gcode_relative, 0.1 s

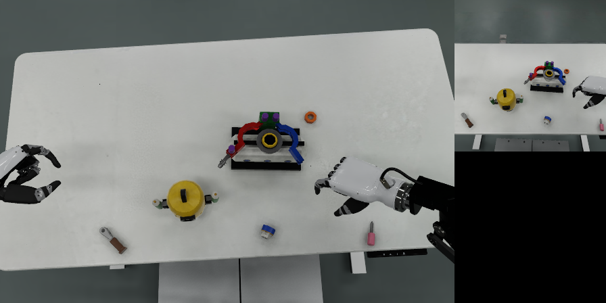R 310 -183 117, -37 49 -79, 77 64 4, 49, tips -42 117 190, -43 182 204, -49 122 152, -69 128 142, -89 134 133. L 348 347 218, 10 -86 -51, 99 12 1, 25, tips 37 98 198, 41 159 210, 44 111 155, 65 115 148, 87 119 142. Camera 158 27 959, 30 0 -95, 0 -100 0

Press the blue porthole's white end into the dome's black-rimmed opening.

T1 G91 G1 X-0.7 Y3.5 Z-2.2 A0.0 B-0.1 C0.7 S54.2
T2 G91 G1 X0.0 Y0.0 Z0.0 A0.0 B0.0 C0.0 S30.6
